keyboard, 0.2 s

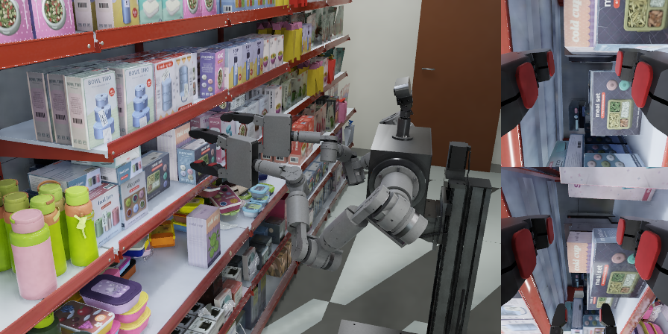R -109 606 2101, -97 1 23, 0 100 -1, 106. L -212 606 1865, -80 -1 60, -3 100 -2, 106. Base. Camera 774, 0 34 94, 100 0 0

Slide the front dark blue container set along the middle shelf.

R> a8 f2 w5 L> a9 w4
